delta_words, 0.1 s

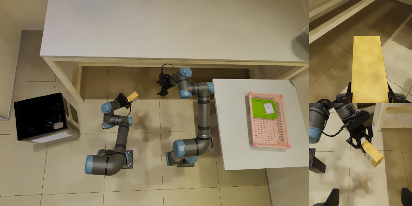R 157 1448 590, -52 86 -2, -4 0 100, 88. L -56 1747 598, 54 70 47, 66 0 -76, 43. Camera 2373, 9 95 31, 100 -9 0

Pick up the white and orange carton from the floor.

R right 0 close 1 L right 39 up 56 cw 6 close 40
